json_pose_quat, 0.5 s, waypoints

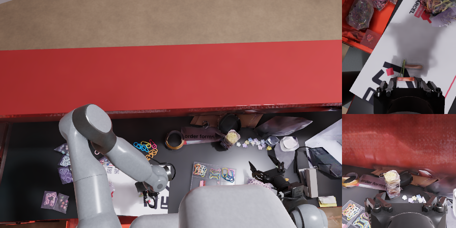R 295 -333 206, 78 21 -59, 26 -97 0, 89. L 206 145 15, -8 19 -98, 92 39 0, 43. Camera 71 50 1271, 38 -2 -92, -4 -100 0
{"right": {"position": [0.295, -0.333, 0.206], "rotation": [0.059, -0.883, -0.117, -0.452], "gripper": 0.089}, "left": {"position": [0.206, 0.145, 0.015], "rotation": [0.088, -0.549, -0.829, -0.058], "gripper": 0.043}}

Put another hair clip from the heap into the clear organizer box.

{"left": {"position": [0.209, 0.118, 0.061], "rotation": [0.099, -0.424, -0.899, -0.047], "gripper": 0.032}}
